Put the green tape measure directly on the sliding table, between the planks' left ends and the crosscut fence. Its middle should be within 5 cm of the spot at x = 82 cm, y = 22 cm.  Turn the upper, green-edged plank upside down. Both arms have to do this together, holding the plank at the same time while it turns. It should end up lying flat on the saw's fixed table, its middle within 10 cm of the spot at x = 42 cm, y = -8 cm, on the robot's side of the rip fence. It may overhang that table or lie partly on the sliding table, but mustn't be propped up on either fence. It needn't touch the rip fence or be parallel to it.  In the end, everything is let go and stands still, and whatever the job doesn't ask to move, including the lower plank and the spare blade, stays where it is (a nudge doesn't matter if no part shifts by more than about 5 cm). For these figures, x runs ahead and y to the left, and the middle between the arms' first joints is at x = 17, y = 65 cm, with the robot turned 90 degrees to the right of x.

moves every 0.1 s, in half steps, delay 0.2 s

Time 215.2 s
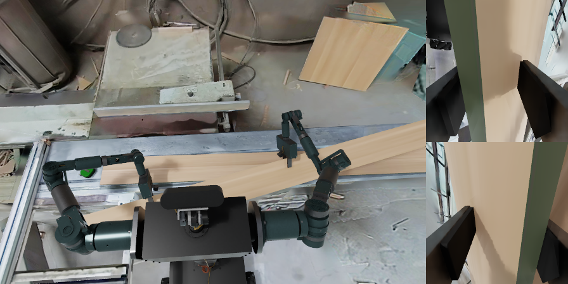C562 R606819385517578440479562575039e626753350 L418819332517579441522439424035e335727342

R500494500500500500490 L500494498
R500486498 L500488496
R502480494 L502480494
R504476492502500500463 L502474492500500500468
R502480494500500500465 L502480494500500500469
R502482492500500500468 L502482494500500500472
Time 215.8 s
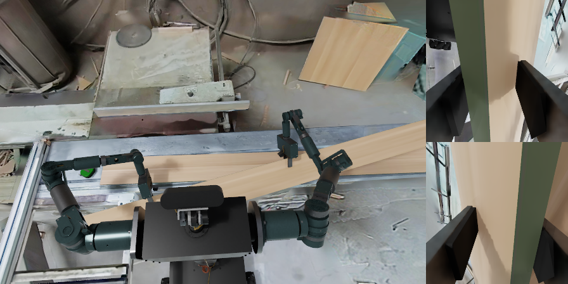C562 R606816384517578440479562576033e627753350 L419816331517579441522438424030e335726341

R503478490500500500469 L503478490500500500473
R505474488500500498470 L505474488500500500474
R505478490500500500472 L503478490500500500475e492506492
R505478490500500500474 L503480490500500500477e490508491
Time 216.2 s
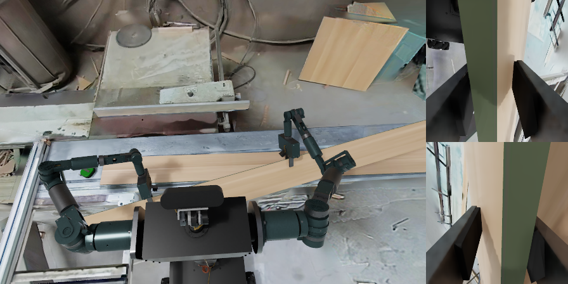C562 R607811382518578440479562575027e630752349 L419811329517579441522438424024e334725341

R505478488500500500476 L505478486500500500478
R505478486500500500477 L505476484500500500479
R505478486500500500479 L505478486500500500481
R507478490502500500481 L504476492500500500482
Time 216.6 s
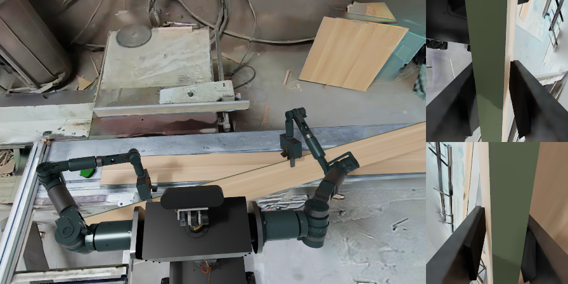C562 R608807379517578440479563575020e633751347 L420806327517579441522439424020e332724340

R506478494502500500482 L504472496500500500483
R504476496500500502484 L504472498500500502485e498504498
R502484498500500502486 L502480500500500502486e498510496
R504486500502500500486 L504480502502500502486
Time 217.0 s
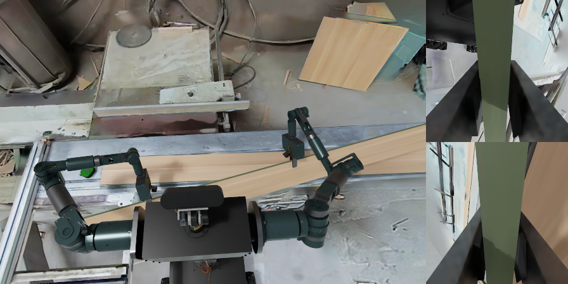C562 R609802377517578440479562575015e635750346 L421801326517579441522439424015e332722340

R504482502504500502486 L504476506504500502486
R504480502506502502490 L504472508504500502490
R504484502 L502480506
R504484502504500502490 L502480508506500502490
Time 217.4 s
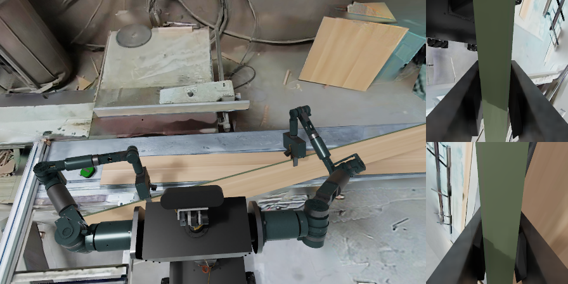C562 R609800378515580443478559577015e637749345 L421796327515581443523441423015e332722340

R504484504506502502490 L501476510508500502490e502500502
R506482506506502502490 L501474514508502504490e504502504
R506484504506502502490 L503480512506502502490
R506484504506502502490 L503480512506500502490
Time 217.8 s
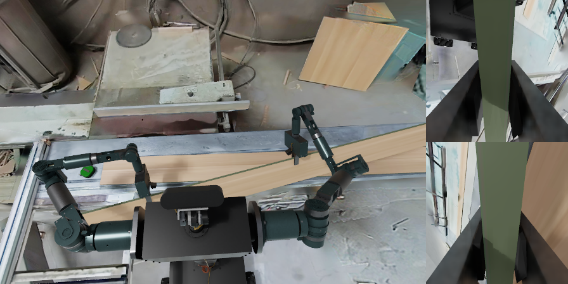C562 R610797379513583446477556580015e639747344 L422791329513583446524444420015e332720340

R504482504506502502490 L501478514506502502490
R504482506506502502490 L501476516508502502490
R506482506508502502490 L503476516508500502490
R506484508510502503490 L501482520510502503490e508500506
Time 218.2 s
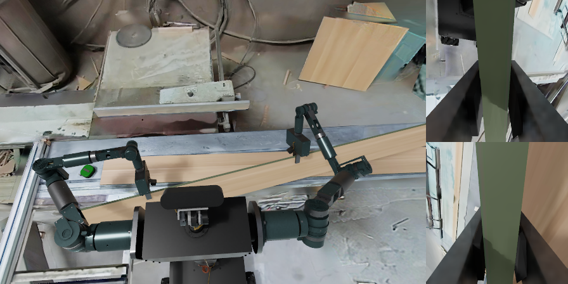C562 R610794380511586450477551583015e641746343 L422787332511586450524449417015e334718342

R506486508510502503490 L500486526512502503490e510504507
R505488510510504503490 L502488526510502503490
R505486510510504503490 L500486526510502505490
R504488508508502502490 L501490520508502502490
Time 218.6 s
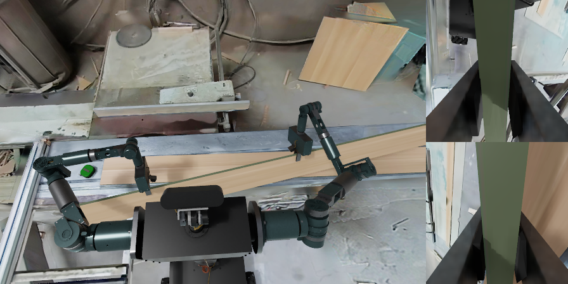C562 R611792382508590456477544587015e644744341 L422783336508590456524456414015e335716343

R504492508508502500490 L499494520508502502490
R503494510510504501490 L498496526510502503490e506506504
R503492512510504503490 L498496528512504503490e508510504
R505492512510504503490 L500496528512504503490
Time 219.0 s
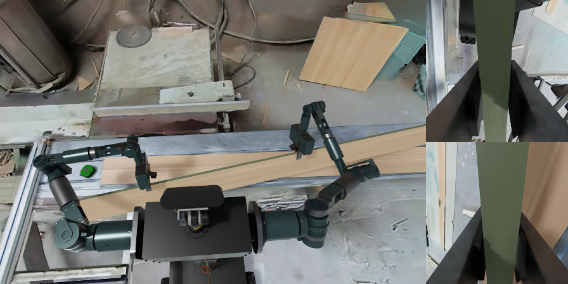C562 R611790385506593463478538590015e646743339 L422782341505593463523463410015e336714344

R505492510510502503490 L500496526510502503490
R503494510510502501490 L498496526508502500490
R503494512508504500490 L498496528510502501490
R501494512508504502490 L498496530510502503490
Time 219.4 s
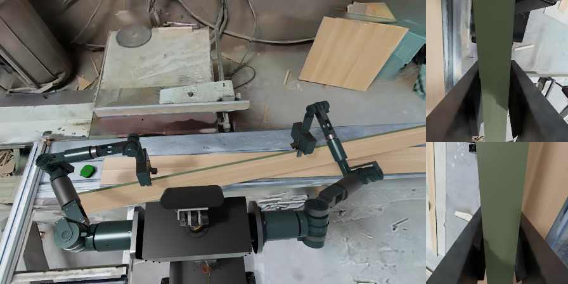C562 R612790387504595470479530593015e648742337 L422781347503595470522470407015e338715345

R503494512510504503490 L498498528510504503490e508508506
R503496512510504501490 L498498528510504503490e508512504
R504496508506502500490 L501500516506502500490
R502496508506502500490 L499498520506502500490
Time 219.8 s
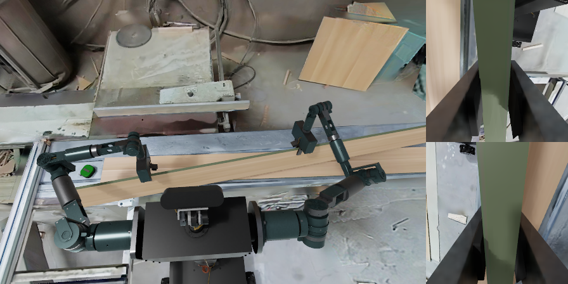C562 R612789391501597477480523595015e650742336 L421780353501597477520477405015e339714346

R501496510508502502490 L498498526510502503490
R503496512510504503490 L498498530510502503490
R503496512510504501490 L498498528510502503490
R503496512510504501490 L498500528510504503490e506512502
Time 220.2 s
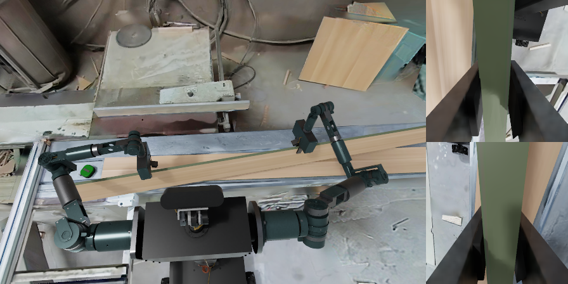C562 R612789393500598482482518597015e651741334 L421780358500598482519483403015e340715347

R504496508506502500490 L499500522506502500490e504516502
R501498510506502500490 L499500520506502500490
R501498514508502500490 L496500526508502500490
R501496516508504502490 L498500530508502500490
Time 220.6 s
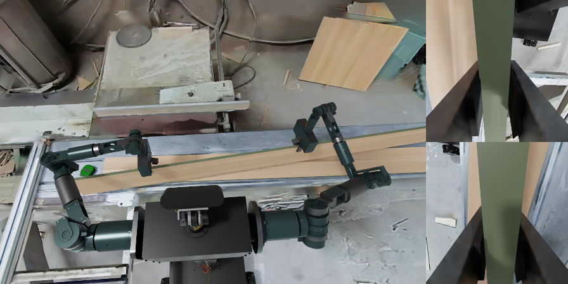C562 R612789395499599488483512598015e652741333 L421780363498599488518488402015e341715347

R501496514508502502490 L498500530508502502490
R501498514508502500490 L498500530510502503490
R501498516508504500490 L498500528510502501490e504512502
R501498510506502500490 L497500520e502516500
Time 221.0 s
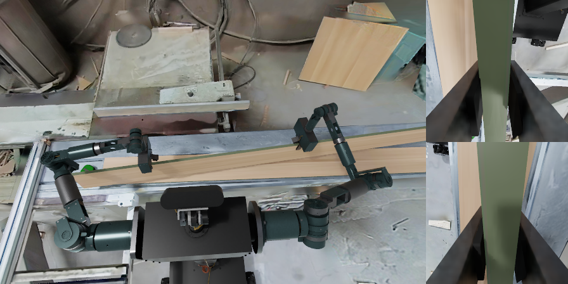C562 R612789398498600494485506599015e653741332 L420780369497600494516495401015e341715348

R501498510 L499500520
R501498516502502500490 L498500526502502500490
R499496518 L498500530
R499496518 L496500530
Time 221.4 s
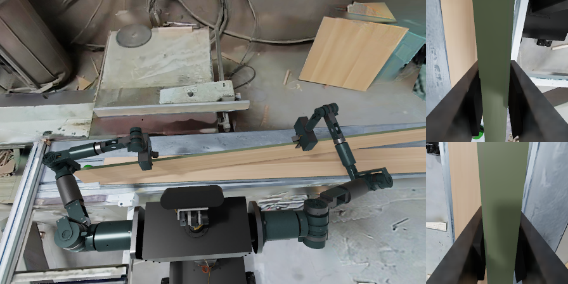C562 R612789401497600497486503599015e653741332 L420780374497600497515498401015e342716348

R499496518502502500490 L496500530502502500490
R497498518 L498500530
R499498518502502500490 L498500528502502502490
R499496512 L497500520
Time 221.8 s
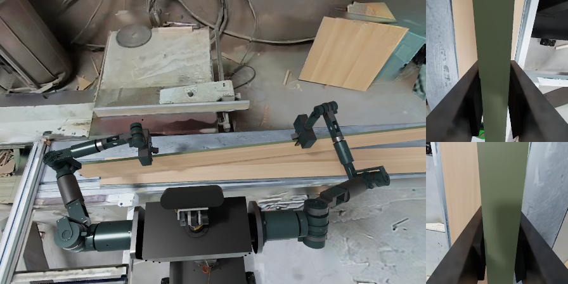C562 R612789405497600498487502599015e651741334 L419780380497600498513499401015e343716349

R499496512 L499500520e506510502
R499496516 L498500526e508510504
R499496518502502500490 L498500530502502500490
R499498518 L496500530
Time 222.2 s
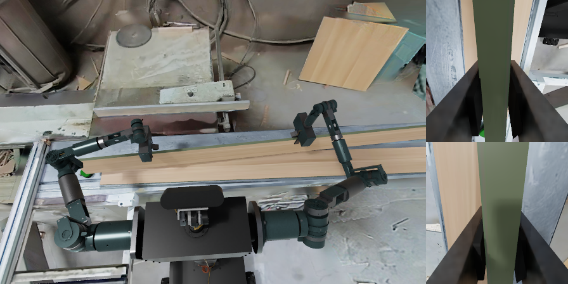C562 R612789408497600498488501599015e649742336 L419780385497600499513499401015e345716350

R499498518 L496500530
R499496518500502500490 L498498530500502500490
R499496518 L498498530
R497496514 L499500522
